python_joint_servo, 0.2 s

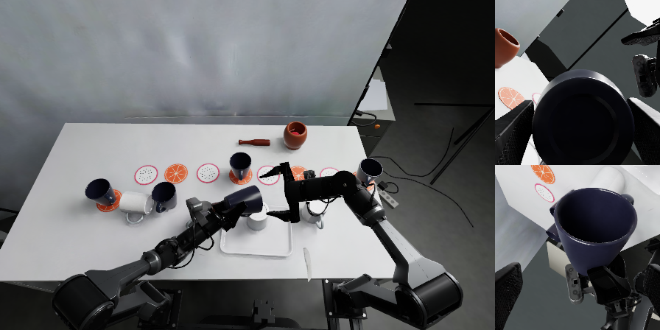R joints 27 73 -61 51 57 66, 241 -50 283, 22 78 -59, -84 -16 -52, 99. L joints -33 72 -17 18 -51 -57, 242 44 228, 61 -79 8, -60 -38 71, 72. Camera -94 26 952, 55 -2 -84, -4 -100 0
right.servo_j([0.476, 1.283, -1.057, 0.895, 0.991, 1.153])
right.gripper.move(0.099)
left.servo_j([-0.578, 1.257, -0.302, 0.312, -0.891, -1.003])
left.gripper.move(0.072)

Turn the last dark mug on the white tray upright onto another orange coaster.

right.servo_j([0.481, 1.294, -1.045, 0.910, 0.988, 1.140])
right.gripper.move(0.100)
left.servo_j([-0.581, 1.246, -0.316, 0.300, -0.922, -0.998])
left.gripper.move(0.031)
